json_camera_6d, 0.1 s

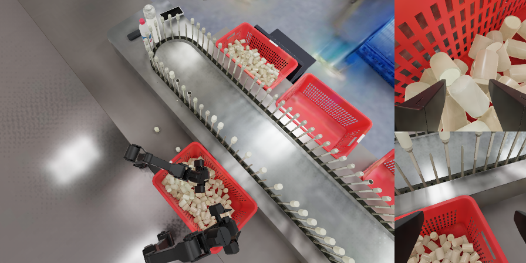R 153 377 858, 72 -7 69, 36 89 -28, 86. L 57 272 1227, 65 22 73, 3 95 -31, 40. Camera 1342, 1 -31 -95
{"right": {"position": [0.153, 0.377, 0.858], "rotation": [0.591, -0.449, -0.670, 0.359, 0.890, -0.280], "gripper": 0.086}, "left": {"position": [0.057, 0.272, 1.227], "rotation": [0.763, -0.221, -0.607, 0.027, 0.950, -0.312], "gripper": 0.040}}

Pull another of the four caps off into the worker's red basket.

{"right": {"position": [0.154, 0.377, 0.858], "rotation": [0.591, -0.449, -0.670, 0.359, 0.890, -0.280], "gripper": 0.086}, "left": {"position": [0.050, 0.233, 1.188], "rotation": [0.733, -0.259, -0.629, 0.079, 0.951, -0.299], "gripper": 0.040}}
